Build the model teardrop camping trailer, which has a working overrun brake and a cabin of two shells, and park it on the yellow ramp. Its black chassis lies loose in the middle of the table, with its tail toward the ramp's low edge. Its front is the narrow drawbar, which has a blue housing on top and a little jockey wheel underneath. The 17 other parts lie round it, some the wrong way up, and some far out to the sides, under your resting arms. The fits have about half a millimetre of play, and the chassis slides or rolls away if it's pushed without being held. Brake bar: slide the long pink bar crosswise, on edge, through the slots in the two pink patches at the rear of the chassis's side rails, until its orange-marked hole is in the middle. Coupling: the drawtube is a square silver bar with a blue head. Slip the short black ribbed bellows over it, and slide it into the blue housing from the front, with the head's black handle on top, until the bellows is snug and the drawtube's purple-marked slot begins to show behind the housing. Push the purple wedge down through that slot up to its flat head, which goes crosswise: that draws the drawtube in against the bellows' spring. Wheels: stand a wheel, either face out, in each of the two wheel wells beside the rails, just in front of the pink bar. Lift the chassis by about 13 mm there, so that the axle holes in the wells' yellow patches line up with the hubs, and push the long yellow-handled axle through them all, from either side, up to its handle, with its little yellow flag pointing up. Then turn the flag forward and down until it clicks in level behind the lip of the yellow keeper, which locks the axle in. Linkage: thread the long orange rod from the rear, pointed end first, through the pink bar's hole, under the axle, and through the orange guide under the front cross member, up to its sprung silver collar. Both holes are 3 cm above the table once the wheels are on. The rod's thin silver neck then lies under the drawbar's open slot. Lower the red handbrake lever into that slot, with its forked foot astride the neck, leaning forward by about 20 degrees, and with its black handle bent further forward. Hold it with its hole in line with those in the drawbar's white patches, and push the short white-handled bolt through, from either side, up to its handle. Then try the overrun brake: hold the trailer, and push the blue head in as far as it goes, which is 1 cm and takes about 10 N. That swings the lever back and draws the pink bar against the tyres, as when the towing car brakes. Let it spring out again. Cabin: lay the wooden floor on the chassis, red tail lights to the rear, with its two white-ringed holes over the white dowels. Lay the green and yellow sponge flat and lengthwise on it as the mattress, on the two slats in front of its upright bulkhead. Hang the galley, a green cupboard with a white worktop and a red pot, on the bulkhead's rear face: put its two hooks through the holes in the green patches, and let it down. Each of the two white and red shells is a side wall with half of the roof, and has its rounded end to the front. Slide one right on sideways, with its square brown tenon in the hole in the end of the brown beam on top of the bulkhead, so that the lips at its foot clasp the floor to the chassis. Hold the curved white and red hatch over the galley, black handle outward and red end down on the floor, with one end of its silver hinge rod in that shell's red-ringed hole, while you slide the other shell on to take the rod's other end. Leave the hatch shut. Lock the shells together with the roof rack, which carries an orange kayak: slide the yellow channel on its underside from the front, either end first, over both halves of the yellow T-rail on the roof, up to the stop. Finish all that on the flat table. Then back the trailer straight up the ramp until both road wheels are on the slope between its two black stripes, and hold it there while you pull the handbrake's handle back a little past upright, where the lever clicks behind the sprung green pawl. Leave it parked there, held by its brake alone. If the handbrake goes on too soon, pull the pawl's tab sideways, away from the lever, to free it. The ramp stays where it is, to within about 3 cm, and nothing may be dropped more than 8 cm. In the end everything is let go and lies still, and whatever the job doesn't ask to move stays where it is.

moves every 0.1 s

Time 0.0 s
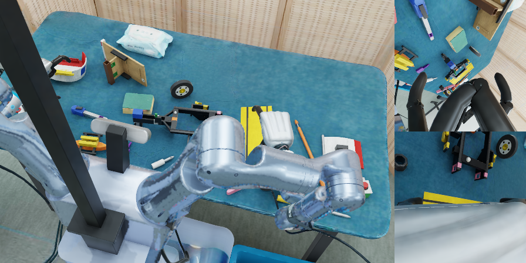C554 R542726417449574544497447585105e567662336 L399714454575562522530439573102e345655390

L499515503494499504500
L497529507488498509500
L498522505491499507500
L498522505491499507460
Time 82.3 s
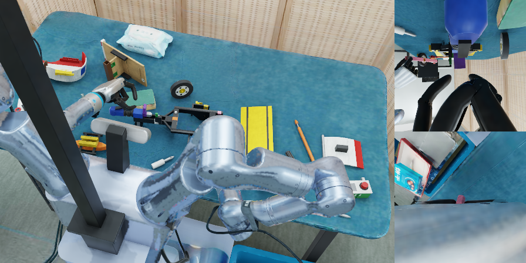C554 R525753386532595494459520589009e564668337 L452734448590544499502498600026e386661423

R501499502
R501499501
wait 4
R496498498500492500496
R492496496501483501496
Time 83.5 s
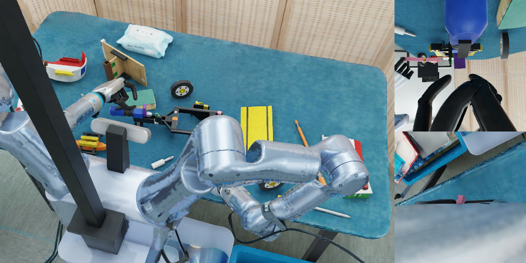C554 R519751384528596506430516569009e568658344 L452734448590544499502498600026e386661423

R492504494501479500496
R491505494501479500496
R492506495501481500496 L485499501500501502500
R492507495501483500496 L470497502500503504500
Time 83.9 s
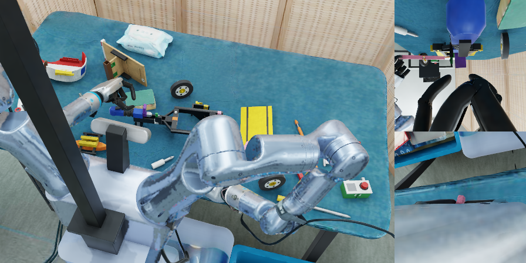C554 R516753381525596515414515548009e568655351 L448734448589545498504498600026e384659424

R494506496500486500496 L467498504500502505500
R493507496500486501496 L469504503500502505520
R493508497501486501496 L471509501499502505520
R494507497501487500496 L471510502499501505512
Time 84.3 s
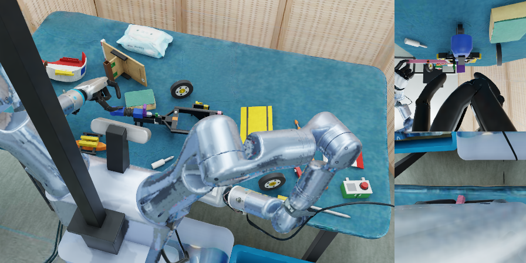C554 R513756380520596520406514531009e566655357 L436735449586551495507499600042e377653423

R496504498500493500496 L483505502
R497504499500494500496 L487506502500501502500
R496505498500494501496 L488508502
R496504498501494501496 L486509502500501502500
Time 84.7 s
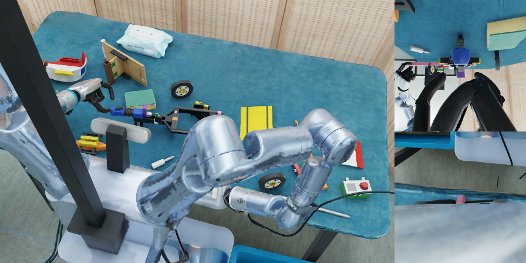C554 R512758379518596522403513522009e565656359 L431738450585553493508500600042e374652422

R497503498501494500496 L489507501
R498503499500495500496 L491505501
R498503499500497500496 L492505501500500502500
R498503499500497500496 L492505501
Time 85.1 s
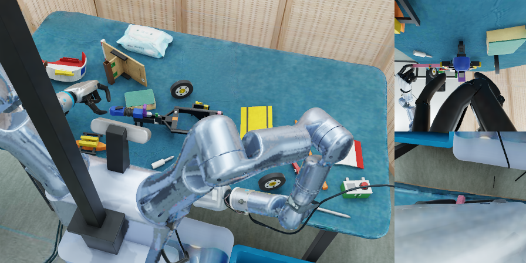C554 R511759379516596523402513517009e564657361 L428740450584554493509500600043e373652422

R498503499500497500496 L492504502
R498502499500496501496 L492504502500500501500
R498502499 L494503501
L497502501
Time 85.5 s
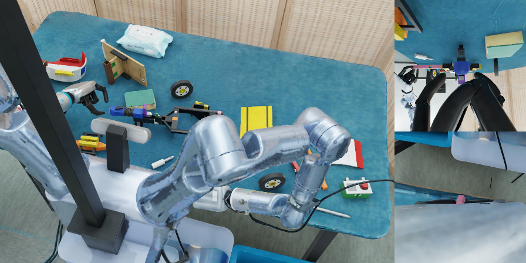C554 R511760378515596524402512513009e563658362 L426741450583555493509500600043e372652421

L498501501
hold
hold
L506506500
L513510500
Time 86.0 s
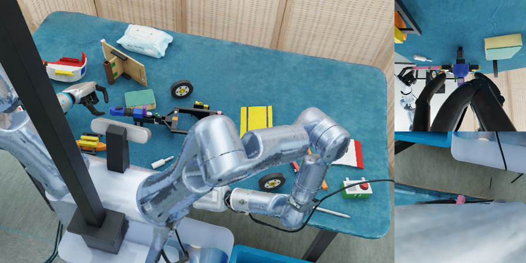C554 R511760378515596524402512513009e563658362 L427743450583555493509500600043e373653421

L512507499
L508504500
L507505500
L510505499
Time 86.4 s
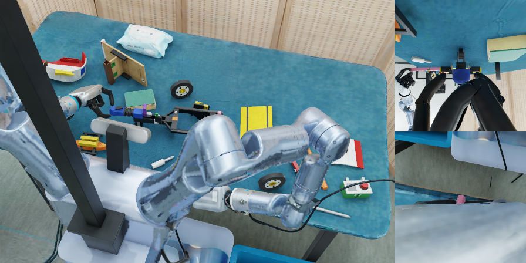C554 R511760378515596524402512513009e563658362 L431745450583555493509500600043e375656422

L509505500
L506503500500501500488
L504502500500501500488
L503502500501500500495
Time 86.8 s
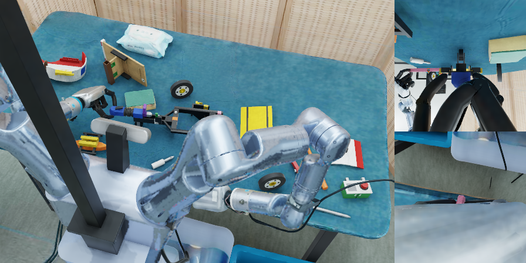C554 R511760378515596524402512513009e563658362 L433746450583555492509500600037e377658422

L503502500
R501501502501500501496 L502501500500500500465
R501503504501500502496 L500500501500500501465
R502504505501500503496 L500500501500500501477
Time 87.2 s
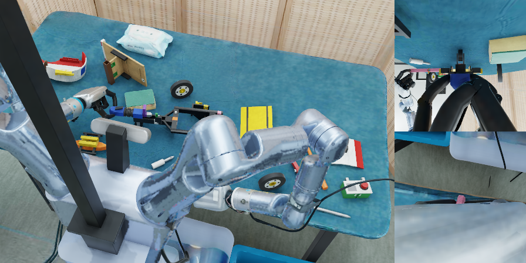C554 R511760380513596524401510513009e563659362 L433746450583555492509500600027e377659422

R502504505501499503496 L500500500500500500477
R501503504 L500500500500500500477
R500501501
hold
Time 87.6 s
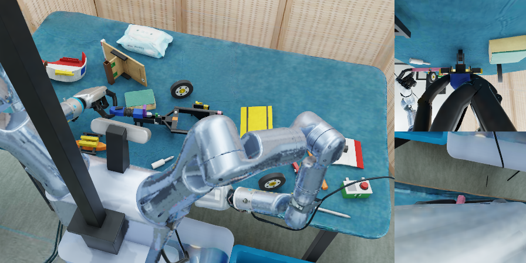C554 R511761381511596525401508512009e562661362 L433746450583555492509500600027e377659422

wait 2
R501500503
R501499506501500501496
R501499508
R500499508
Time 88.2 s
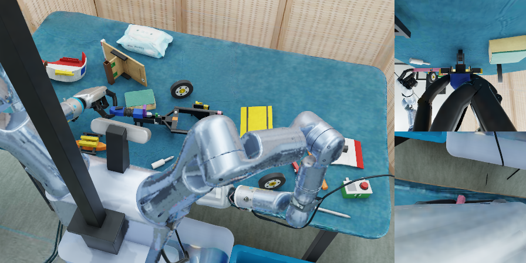C554 R512761383510596526401507512009e561661363 L433746450583555492509500600027e377659422

R500499507501499501496
R500499508
R500499508
R500500508
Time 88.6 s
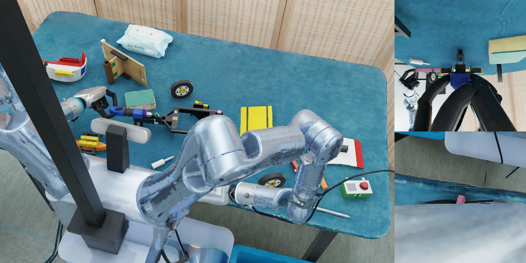C554 R512761385509596526401506511009e561661364 L433746450583555492509500600027e377659422

R501500508
R500500509
R500500509
R501500507
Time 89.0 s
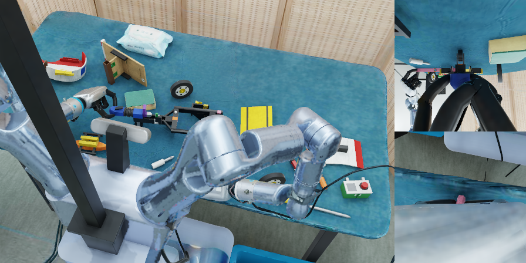C554 R512761388508596526401506511009e560661365 L433746450583555492509500600027e377659422

R501500507
R501500508
R501500509
R501500509
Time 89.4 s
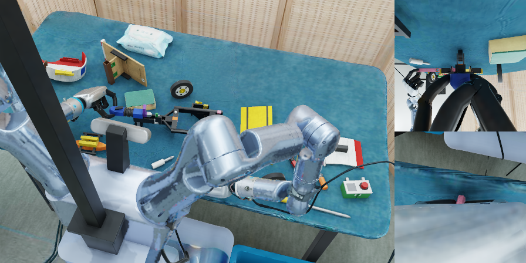C554 R512761390509596526401506511009e560661366 L433746450583555492509500600027e377659422

R501500509
R501500508
R501500507
R500500507
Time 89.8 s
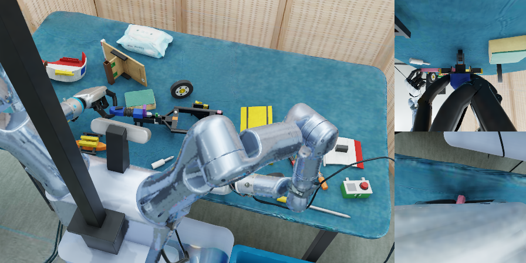C554 R512761393509596526401506511009e559661367 L433746450583555492509500600027e377659422

R500500508
R501500508
R501500509
R501500509
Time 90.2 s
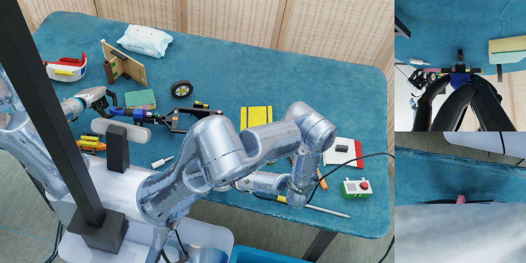C554 R513761395509596526401506511009e558661368 L433746450583555492509500600027e378659422

R501500509
R501499507
R500499507
R500500508
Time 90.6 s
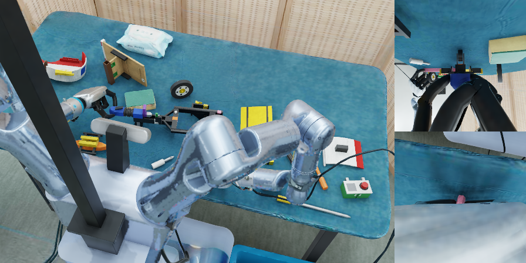C554 R513761398509596526401506511009e558661369 L433746450583555492509500600027e378659422

R501500509
R501500509
R501500509
R501499509
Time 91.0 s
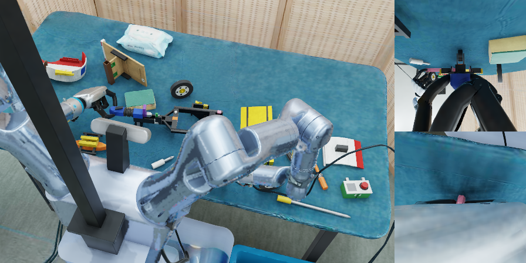C554 R513761400509596526401506511009e557661370 L433746450583555492509500600027e378659422

R500499507
R500500507
R501500509
R501499509
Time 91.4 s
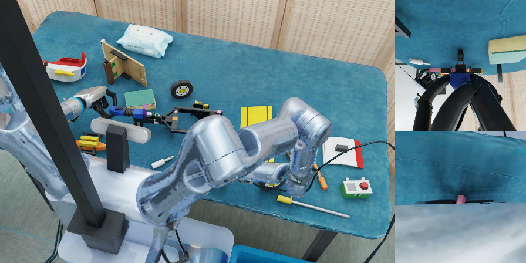C554 R513761403509596526401506511009e556661371 L433746450583555492509500600027e378659422

R501499509
R500500509
R500500509
R500499507
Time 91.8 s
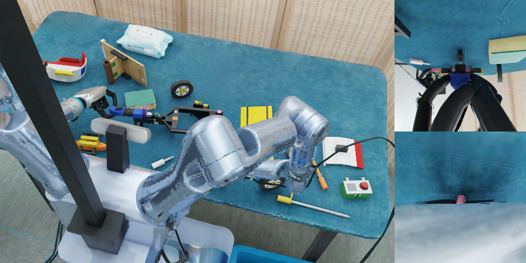C554 R513761405509596526401506511009e555661372 L433746450583555492509500600027e378659422

R501499508
R501499509
R501500510
R501500510
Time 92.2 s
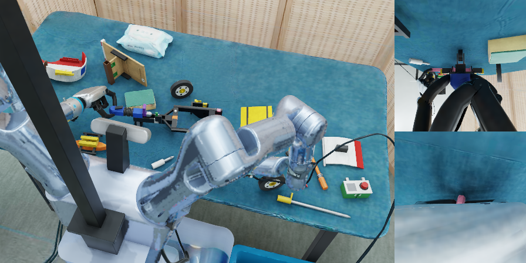C554 R513761407508596526401506510009e555661373 L433746450583555493509499600027e377658422

R502499511
R502499512
R502499511
R502499510
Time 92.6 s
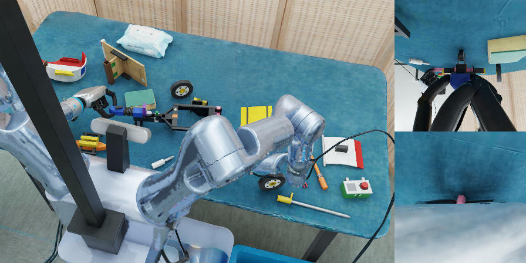C554 R514761410508596526401506510009e554662374 L433746450583555493509499600027e377658422

R501498511
R501498512
R500498512
R500498513
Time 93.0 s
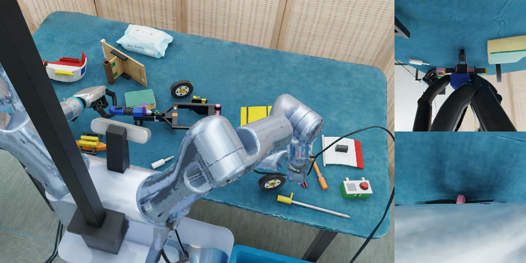C554 R514762412509596525401507510009e553662374 L433746450583556493509499600027e377658422

R500500500500500500496
R500500500
hold
hold
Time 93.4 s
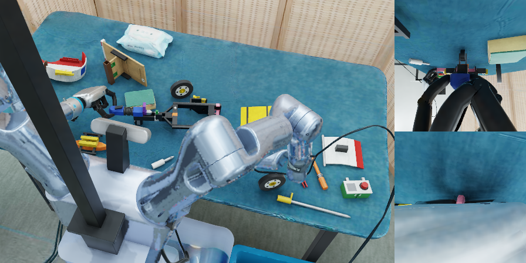C554 R515762412509596526401507510009e553662374 L433746450583556493509499600027e377658422

hold
hold
R502499500500498501496
R504499499500496502496
R505499498501495502496
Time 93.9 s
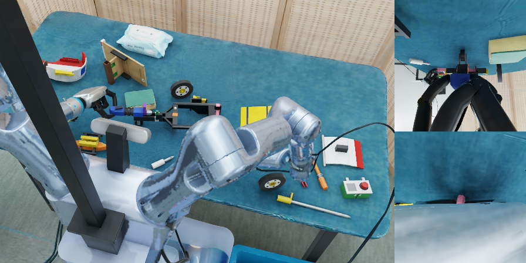C554 R516761412507596525400505507009e552664374 L433746450583555492509500600027e377658422

R503499501501497501496
R501500504
R501500507
R501499509
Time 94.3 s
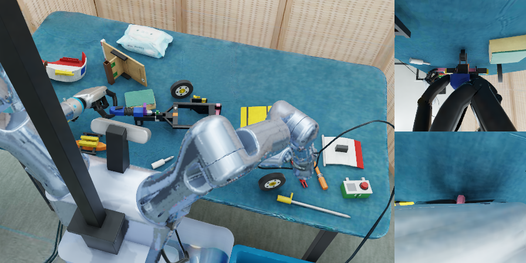C554 R516761413505597526400504505009e551666374 L433746450583555492509500600027e377659422

R501499509501499500496
R501499510
R500500508
R500500507
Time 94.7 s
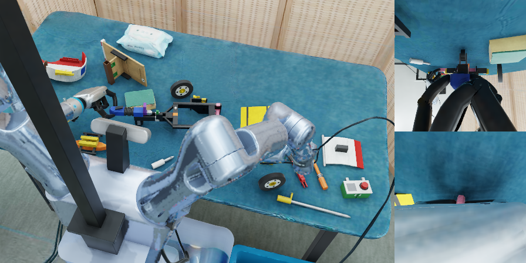C554 R516761416505596526400504504009e550668374 L433746450583555492509500600027e377659422

R500500507
R500500508
R500500508
R500500508
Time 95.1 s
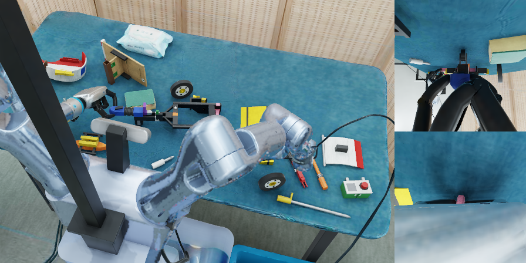C554 R516761419505596526400504504009e549669374 L433746450583555492509500600027e377659422

R501500509
R501500509
R501500509
R500500508
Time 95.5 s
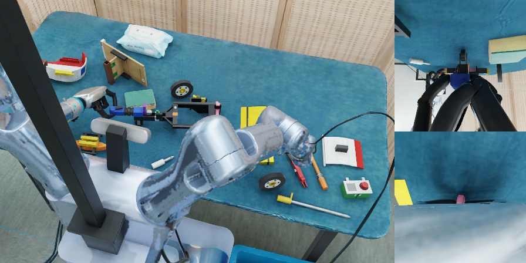C554 R516761422505596526400504504009e547671374 L433746450583555492509500600027e377659422

R500500507
R500500507
R501500508
R501500507
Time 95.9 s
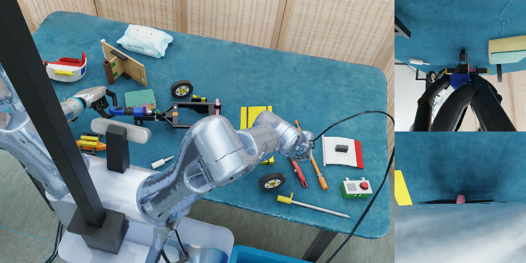C554 R516761425505596526400504504009e545674373 L433746450583555493509500600027e377659422

R500500506
R500500506
R500500506
R500501504
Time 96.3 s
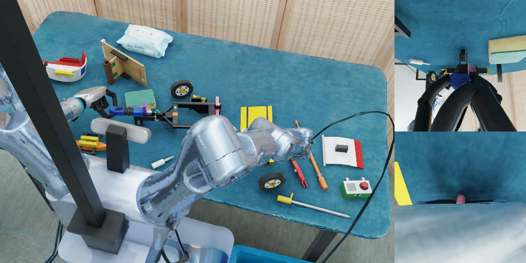C554 R516761428506596526400505504009e542678372 L433746450583555492509500600027e377659422

hold
hold
hold
hold
R501500502
